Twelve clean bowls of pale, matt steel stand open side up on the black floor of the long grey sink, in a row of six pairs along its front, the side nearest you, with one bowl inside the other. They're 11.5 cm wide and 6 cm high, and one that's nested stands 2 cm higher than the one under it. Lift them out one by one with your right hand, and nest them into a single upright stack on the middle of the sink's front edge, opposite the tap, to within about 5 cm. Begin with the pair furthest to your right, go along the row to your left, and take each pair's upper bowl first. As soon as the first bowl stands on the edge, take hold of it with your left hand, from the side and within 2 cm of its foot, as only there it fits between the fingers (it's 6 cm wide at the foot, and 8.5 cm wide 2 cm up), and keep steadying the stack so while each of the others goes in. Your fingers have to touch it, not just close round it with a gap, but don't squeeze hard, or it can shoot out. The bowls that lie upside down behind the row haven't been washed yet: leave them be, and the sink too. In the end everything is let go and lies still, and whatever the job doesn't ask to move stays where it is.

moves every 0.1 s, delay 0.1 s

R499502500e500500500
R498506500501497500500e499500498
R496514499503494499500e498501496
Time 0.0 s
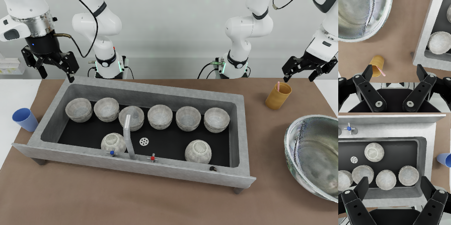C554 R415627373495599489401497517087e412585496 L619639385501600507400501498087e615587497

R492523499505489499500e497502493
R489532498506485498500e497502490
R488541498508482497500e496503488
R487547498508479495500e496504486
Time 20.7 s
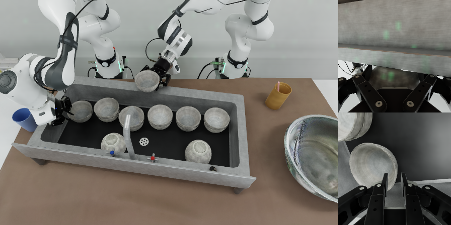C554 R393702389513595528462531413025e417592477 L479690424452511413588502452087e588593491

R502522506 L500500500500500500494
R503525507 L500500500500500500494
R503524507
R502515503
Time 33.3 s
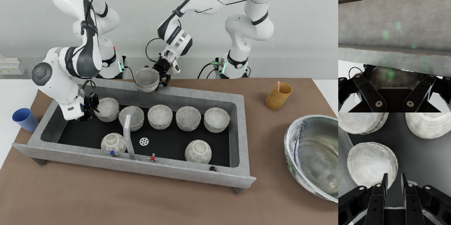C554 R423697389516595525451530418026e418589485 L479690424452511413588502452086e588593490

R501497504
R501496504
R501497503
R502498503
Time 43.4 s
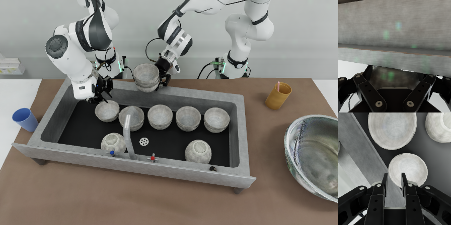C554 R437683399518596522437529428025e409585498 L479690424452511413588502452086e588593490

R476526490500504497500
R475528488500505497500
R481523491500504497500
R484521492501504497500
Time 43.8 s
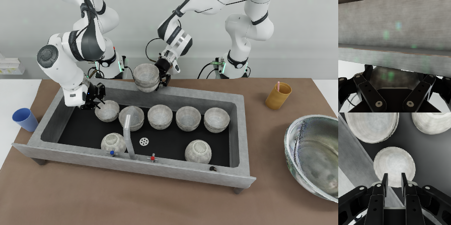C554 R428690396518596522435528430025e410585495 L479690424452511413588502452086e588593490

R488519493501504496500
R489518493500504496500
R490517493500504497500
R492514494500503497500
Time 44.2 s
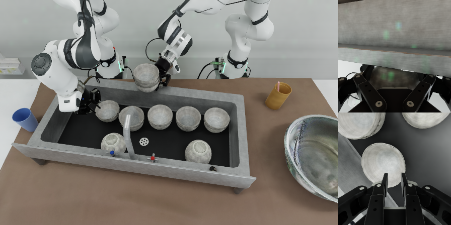C554 R423695394519596521433529431025e412586491 L479690424452511413588502452086e588593490

R496512496500503497500
R499511497500502496500
R500511498500502496500
R500512499500502496500
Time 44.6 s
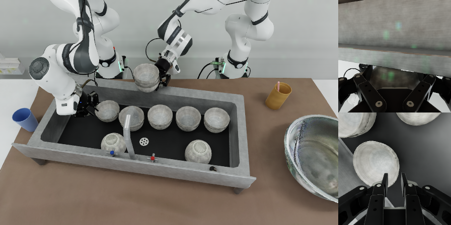C554 R420699393519596521432528432025e413587489 L479690424452511413588502452086e588593490

R500512499500503497500
R500510499500503497500
R501507499500502497500
R502504499500502496500
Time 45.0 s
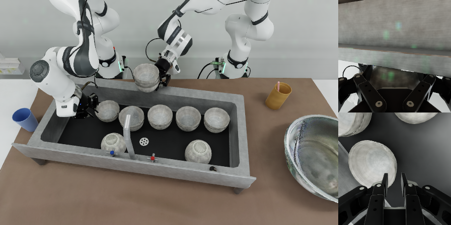C554 R420701393519596521432528433025e414587488 L479690424452511413588502452086e588593490

R503502499500502496500
R503502498500502496500
R503502499500502497500
R502502499
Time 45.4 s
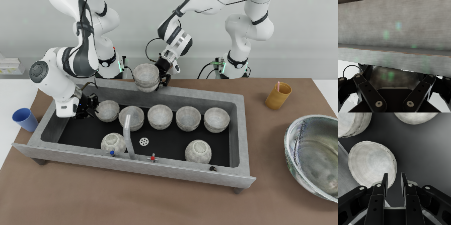C554 R420702393521596521432529433025e414587488 L479690424452511413588502452086e588593490

R501502499
hold
hold
hold
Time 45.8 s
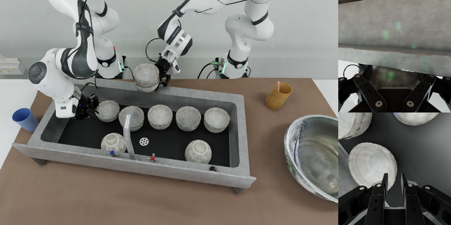C554 R420702393522595521431531434025e415587487 L479690424452511413588502452086e588593490

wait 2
R503509503
R505520505
R506524507
R507524507
R506515505
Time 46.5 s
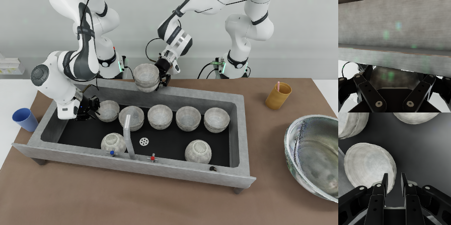C554 R421707394523595520431531434025e415588487 L479690424452511413588502452086e588593490

R505507502
R505502501
R504499501
R504499501
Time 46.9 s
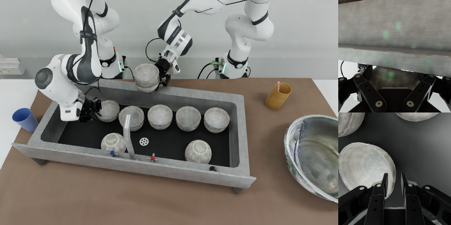C554 R421710395522595521431530434025e416588485 L479690424452511413588502452086e588593490

R504499501
R504498501500499499474
R504498501500499499474
R502494501500500499477
R501490501500500500492
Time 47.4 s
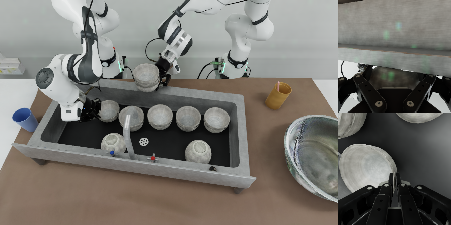C554 R422710395522595521432531434005e416588485 L479690424452511413588502452086e588593490

R502477502
R504464503
R508444507
R510429512
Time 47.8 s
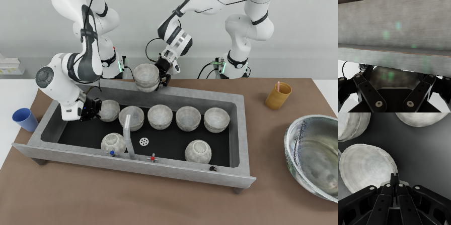C554 R423707394523595520432531433002e415588487 L479690424452511413588502452086e588593490

R513419516
R514415518
R516417519
R516420519
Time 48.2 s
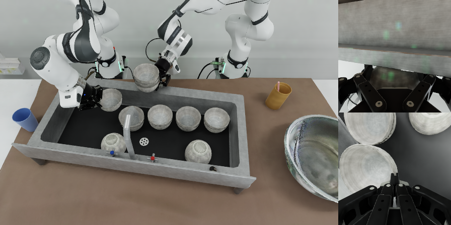C554 R429687396524595521433532433002e409585495 L479690424452511413588502452086e588593490

R518424519500501503497
R519427519500501504497
R524432520500502504497
R528435521500502504497
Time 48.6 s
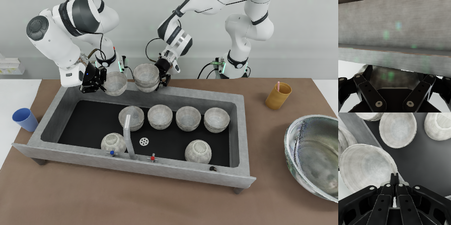C554 R438665400526594521434533433002e404584503 L479690424452511413588502452086e588593490

R529449522500502505497
R529460522500502505497
R524471521501502505497
R525482522501502504497
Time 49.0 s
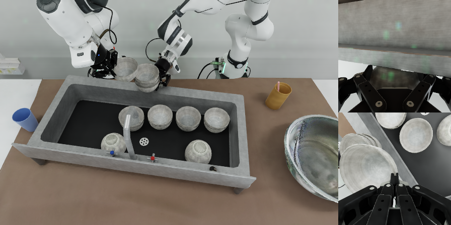C554 R451651406526594521434533432002e403584506 L479690424452511413588502452086e588593490

R526488522501502504497
R526491522500503503497
R517492518500503502497
R513496517500503501497
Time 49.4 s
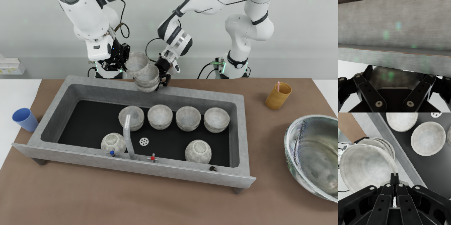C554 R461649411523595522434531432002e404584507 L479690424452511413588502452086e588593490

R510499515500503501497
R509501515500504500497
R509501514499504500497
R508500513499504500497
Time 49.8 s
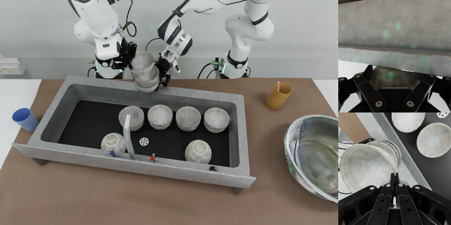C554 R466650413521595522434531432002e404584507 L479690424452511413588502452086e588593490

R504498512499504499497
R502498511500504499497
R501500510500504499497
R502501510500504499497
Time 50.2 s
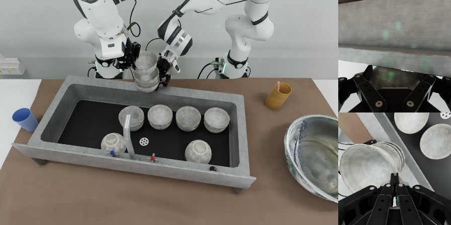C554 R469651415521595522433530432002e404584508 L479690424452511413588502452086e588593490

R503502510500503499497
R502501510500503499497
R500498509499503499497
R498496508499504499497
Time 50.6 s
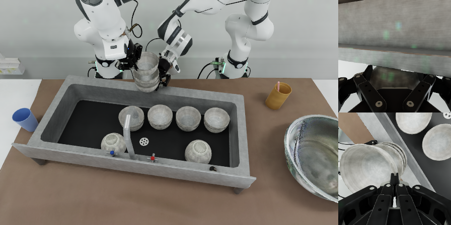C554 R470653416521595522434531432002e404584508 L479690424452511413588502452086e588593490

R497495507499504499497
R497494507500504499497
R496494507500504500497
R497495506
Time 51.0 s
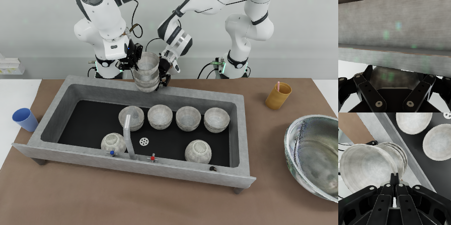C554 R471653416522595521433531433003e403584508 L479690424452511413588502452086e588593490

R497497505
R498499503
hold
R499502498
